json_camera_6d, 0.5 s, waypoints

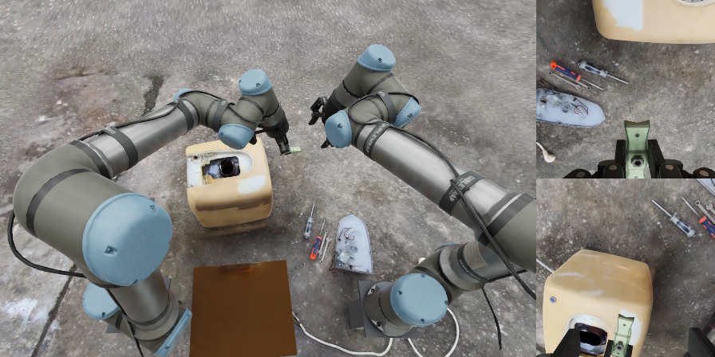R 157 -137 906, -30 46 84, 37 86 -34, 88. L 62 -101 951, 30 43 85, -20 -84 50, 22. Camera 1257, 1 -51 -86
{"right": {"position": [0.157, -0.137, 0.906], "rotation": [0.880, -0.205, 0.428, 0.368, 0.864, -0.344], "gripper": 0.088}, "left": {"position": [0.062, -0.101, 0.951], "rotation": [-0.934, 0.316, 0.164, -0.198, -0.844, 0.498], "gripper": 0.022}}

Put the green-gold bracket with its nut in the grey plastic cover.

{"right": {"position": [0.100, -0.117, 0.937], "rotation": [0.924, 0.027, 0.380, 0.182, 0.845, -0.502], "gripper": 0.088}, "left": {"position": [0.062, -0.101, 0.951], "rotation": [-0.934, 0.316, 0.164, -0.198, -0.844, 0.498], "gripper": 0.000}}
